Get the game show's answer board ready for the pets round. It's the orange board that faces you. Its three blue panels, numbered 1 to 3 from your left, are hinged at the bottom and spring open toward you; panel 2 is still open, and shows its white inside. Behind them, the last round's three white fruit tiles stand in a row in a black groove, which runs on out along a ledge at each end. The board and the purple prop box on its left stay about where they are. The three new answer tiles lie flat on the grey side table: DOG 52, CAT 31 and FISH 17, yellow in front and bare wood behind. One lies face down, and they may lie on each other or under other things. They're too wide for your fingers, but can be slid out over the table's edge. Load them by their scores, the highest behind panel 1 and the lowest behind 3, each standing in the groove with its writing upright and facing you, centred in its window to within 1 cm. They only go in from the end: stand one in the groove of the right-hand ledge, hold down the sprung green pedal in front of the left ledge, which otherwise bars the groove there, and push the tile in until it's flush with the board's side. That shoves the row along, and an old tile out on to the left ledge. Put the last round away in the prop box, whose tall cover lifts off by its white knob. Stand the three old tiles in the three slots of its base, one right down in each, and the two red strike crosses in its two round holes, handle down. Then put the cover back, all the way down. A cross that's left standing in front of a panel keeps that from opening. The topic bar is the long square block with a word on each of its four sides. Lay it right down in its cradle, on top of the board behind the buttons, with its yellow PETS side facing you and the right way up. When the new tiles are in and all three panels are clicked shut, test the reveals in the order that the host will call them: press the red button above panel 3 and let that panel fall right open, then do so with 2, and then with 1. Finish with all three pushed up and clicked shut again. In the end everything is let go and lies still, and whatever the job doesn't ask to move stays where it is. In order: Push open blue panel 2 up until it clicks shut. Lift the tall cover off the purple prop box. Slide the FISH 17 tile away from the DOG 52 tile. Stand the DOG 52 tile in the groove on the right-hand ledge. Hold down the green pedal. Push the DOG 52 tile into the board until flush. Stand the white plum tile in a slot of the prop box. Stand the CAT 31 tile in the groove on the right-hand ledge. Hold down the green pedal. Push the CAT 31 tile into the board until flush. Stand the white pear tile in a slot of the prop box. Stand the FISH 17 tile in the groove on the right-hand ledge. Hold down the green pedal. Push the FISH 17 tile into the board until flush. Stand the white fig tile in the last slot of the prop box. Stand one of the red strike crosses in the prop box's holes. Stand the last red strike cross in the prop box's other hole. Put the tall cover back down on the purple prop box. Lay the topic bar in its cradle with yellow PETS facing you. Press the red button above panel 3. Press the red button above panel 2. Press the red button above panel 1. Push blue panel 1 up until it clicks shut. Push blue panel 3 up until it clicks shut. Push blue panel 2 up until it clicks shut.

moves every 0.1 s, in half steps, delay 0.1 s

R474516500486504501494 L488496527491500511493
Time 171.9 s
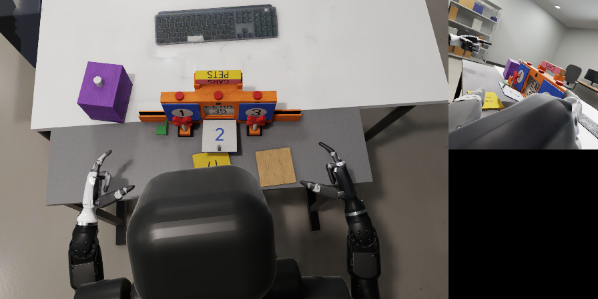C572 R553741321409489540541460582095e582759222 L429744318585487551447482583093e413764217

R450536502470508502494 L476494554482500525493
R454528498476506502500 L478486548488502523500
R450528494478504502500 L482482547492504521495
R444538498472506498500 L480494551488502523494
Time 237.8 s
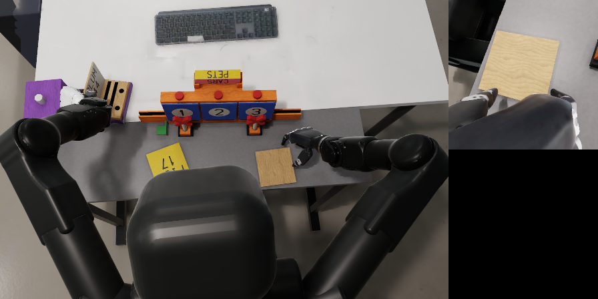C572 R543776339458586472461511592067e592683306 L397750380512575565401505512004e404673312

L492502499
L494502498
L494502500
L494502500
L496502498
hold
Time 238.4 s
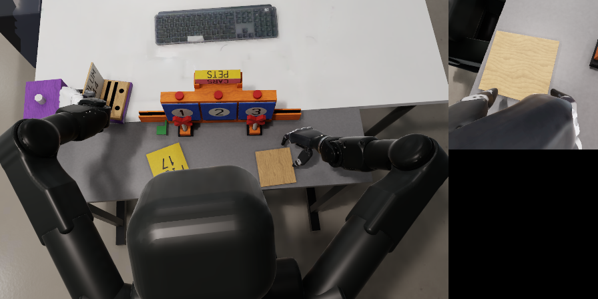C572 R543776339458586472461511592067e592683306 L396751380511575565401505512004e404673312

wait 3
L498504498498498498500
L494508498
L492512495
L492514493500498498500
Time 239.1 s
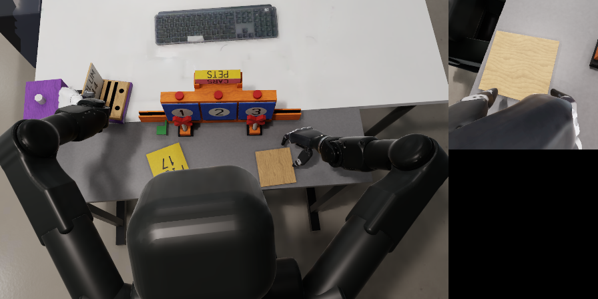C572 R543776339458586472461511592067e592683306 L395752380512575565401505511004e403674312

L496514496
L502512500
L502510498
L500510498
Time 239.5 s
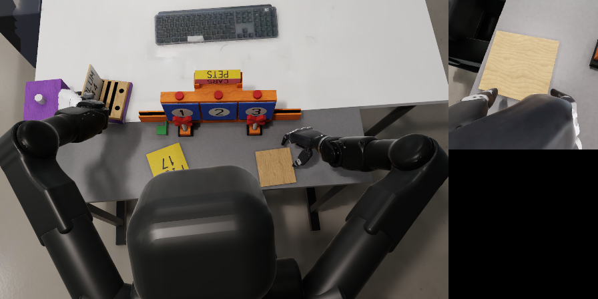C572 R543776339458586472461511592067e592683306 L395753380512574566401506511004e403675312

L500508498
hold
hold
hold
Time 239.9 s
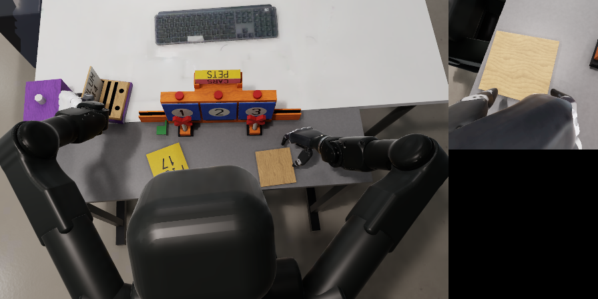C572 R543776339458586472461511592067e592683306 L395754379512575565401507510004e403676312

L502506502
L502512500
L500516500
L500518500
L500518500
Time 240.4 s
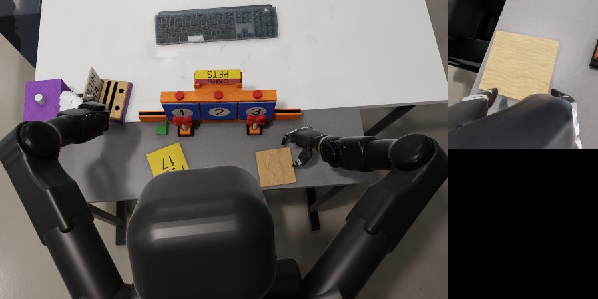C572 R543776339458586472461511592067e592683306 L395756379512575565401506510004e403677312

L502514500
L500508498500500500517
L502504500500500500517
L502502500500500500509
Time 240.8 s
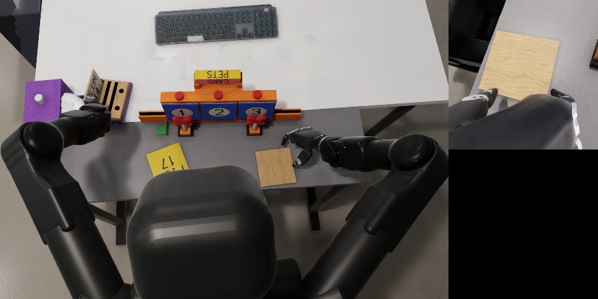C572 R543776339458586472461511592067e592683306 L395758379512575565401506510007e403679313

hold
hold
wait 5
R500516500 L502476480498502500500
R500532500 L501454460498506500500
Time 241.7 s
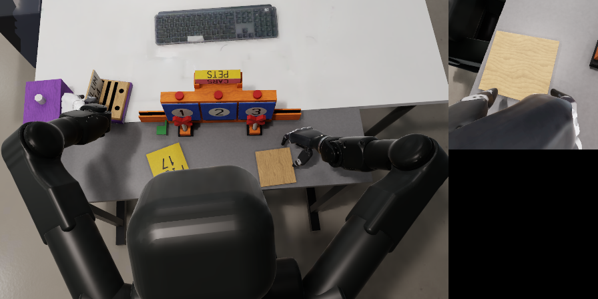C572 R543776339458586472461511592067e592683306 L395758379512575565401507511011e403678312

R502528498 L494454469
R496522496 L508460479500516500509
R498518500 L530472476496530500509
R498518500 L540486471492536499511
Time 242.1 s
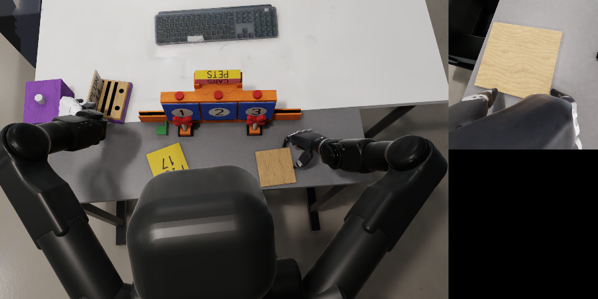C572 R544781339459587472462511592067e592686307 L398753373518577562402507520015e400672309

R498518498 L540492473492536499509e470486476
R504510478 L542506475492538501511e470500478
R509508457 L540512477492536497509
R517506441 L542524475490536499511
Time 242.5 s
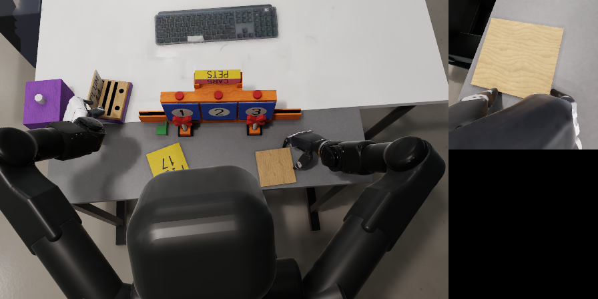C572 R544782337458587474461509592067e593688306 L408752368535580550413508548027e396669305

R521504435 L542524477490536499508
R523504434 L542526477490536501511e487514493
R519504433e535504467 L542528475488536501509e486518495
R511492465e524496476 L542528477488536499511
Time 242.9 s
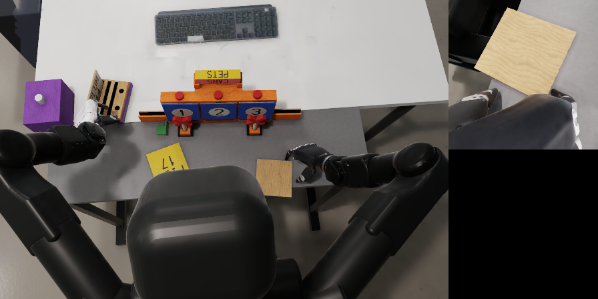C572 R546782328458587474461509592068e597687303 L417756364544582536426510567036e394670305

R504480496 L542526479490536499508
R503464510 L542524479492536501511
R499448510 L544524479492538501509
R499460508 L546520482492538499511
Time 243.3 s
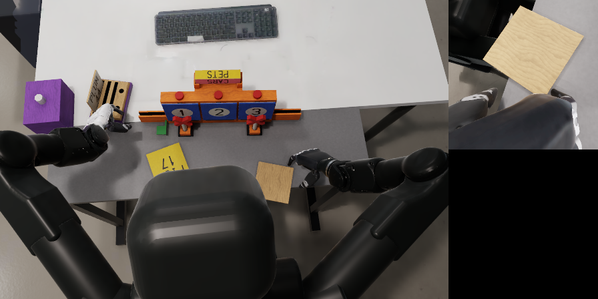C572 R548779324458586471461512591068e600685300 L426761360552584518447515583046e394672305

R499480508 L544518481492538501509e502514504
R500494504 L546516482492538501507e502516504
L544516481490536499505
L541516483492532499500
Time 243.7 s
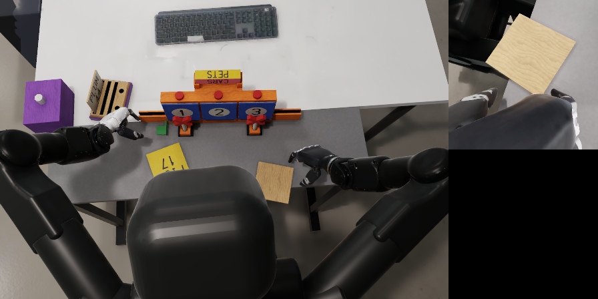C572 R548776325458587472461510592068e600682299 L436765354553584495474522594054e396674307

L537512487494528500500
L531512488494524502500
L516506495498514502500e500512502
L512506497498512502500e494514500
